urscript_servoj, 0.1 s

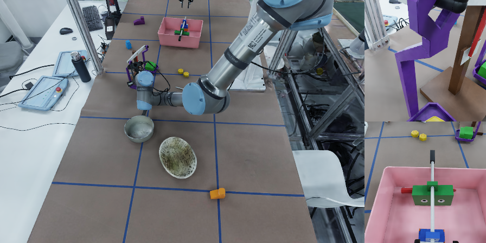R joints 71 -99 95 -22 154 -20, 410 -540 209, 7 56 -82, 99 -11 1, 44. L joints -47 -135 -43 -182 -113 -21, 691 156 81, 38 -63 -68, -86 -51 0, 36. Camera 366 1136 1015, 2 -59 -81, -100 -4 0
servoj([1.2352, -1.7333, 1.6663, -0.3924, 2.6828, -0.3532]) # right
rq_move(128) # right
servoj([-0.8173, -2.3597, -0.7454, -3.1720, -1.9804, -0.3630]) # left
rq_move(152) # left

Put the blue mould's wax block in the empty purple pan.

rq_move(127) # right
servoj([-0.8116, -2.3799, -0.6929, -3.2106, -1.9746, -0.3685]) # left
rq_move(113) # left
